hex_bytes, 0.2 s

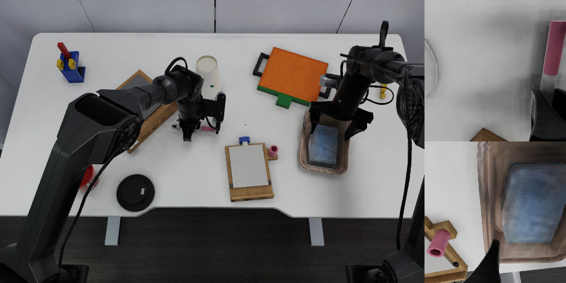R 292 766 349, -6 96 -26, 98 0 -22, 80. L -64 835 397, 0 100 0, -9 0 -100, 10. Camera 857, -1 92 39, 100 1 0

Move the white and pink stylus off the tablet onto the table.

80080080080080080031E7F88038517F58097FAFFF
